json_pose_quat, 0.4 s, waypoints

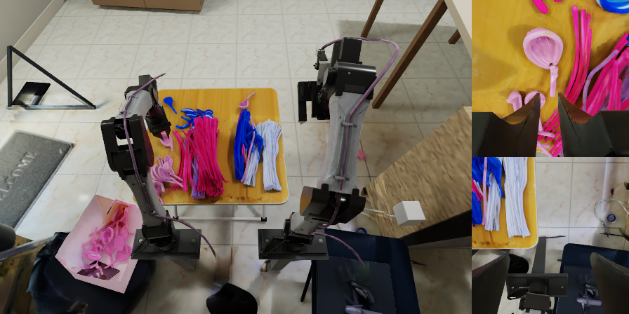R 273 -254 325, 49 0 -87, 1 -100 1, 87. L 391 261 78, 20 4 -98, 38 -92 4, 18. Camera -187 -39 914, 50 2 -87, 0 -100 -2
{"right": {"position": [0.273, -0.254, 0.325], "rotation": [0.002, 0.968, 0.004, 0.252], "gripper": 0.087}, "left": {"position": [0.391, 0.261, 0.078], "rotation": [0.001, -0.975, -0.195, -0.105], "gripper": 0.018}}

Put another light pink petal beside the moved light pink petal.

{"right": {"rotation": [0.002, 0.968, 0.004, 0.253]}, "left": {"position": [0.377, 0.253, 0.081], "rotation": [0.014, -0.981, -0.157, -0.111], "gripper": 0.019}}
